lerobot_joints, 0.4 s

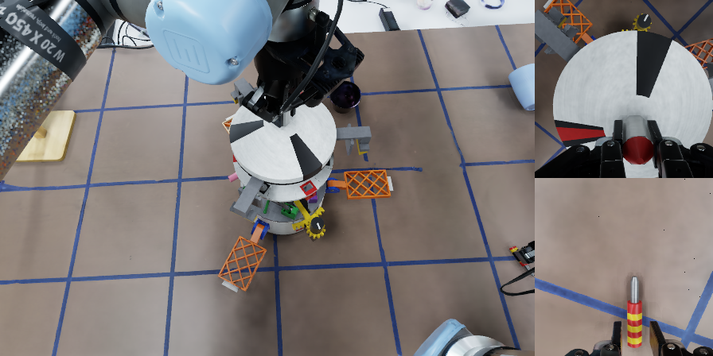R joints 40 -92 142 -140 -90 109, 318 -543 33, 0 0 -100, -36 93 0, 28. L joints -118 -107 -67 -96 90 108, 486 -26 360, 0 0 -100, -71 70 1, 25. Camera 171 -8 803, 42 2 -91, -4 -100 -4
{"right_j1.pos": 40.0, "right_j2.pos": -92.0, "right_j3.pos": 141.6, "right_j4.pos": -140.2, "right_j5.pos": -89.8, "right_j6.pos": 108.7, "right_grip.pos": 32, "left_j1.pos": -117.7, "left_j2.pos": -106.9, "left_j3.pos": -66.7, "left_j4.pos": -96.2, "left_j5.pos": 89.7, "left_j6.pos": 108.1, "left_grip.pos": 29}

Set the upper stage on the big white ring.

{"right_j1.pos": 40.0, "right_j2.pos": -92.0, "right_j3.pos": 141.6, "right_j4.pos": -140.2, "right_j5.pos": -89.8, "right_j6.pos": 108.7, "right_grip.pos": 32, "left_j1.pos": -117.7, "left_j2.pos": -106.8, "left_j3.pos": -68.1, "left_j4.pos": -95.0, "left_j5.pos": 89.6, "left_j6.pos": 108.1, "left_grip.pos": 0}
